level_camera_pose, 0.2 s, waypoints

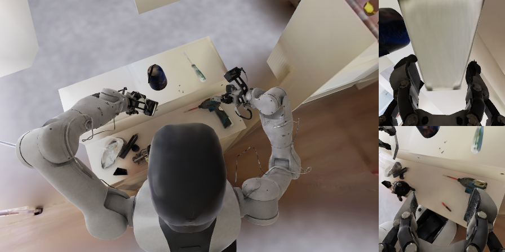R 132 890 422, -69 60 40, 69 37 62, 83. L -257 988 419, 25 90 37, -31 43 -85, 73. Camera 1200, -1 96 29, 100 1 0
R533722355431560540569537562083 L436747355525590537469543415073

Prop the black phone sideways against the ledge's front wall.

R527721355428562531564542564074 L442746352528586542476549416050
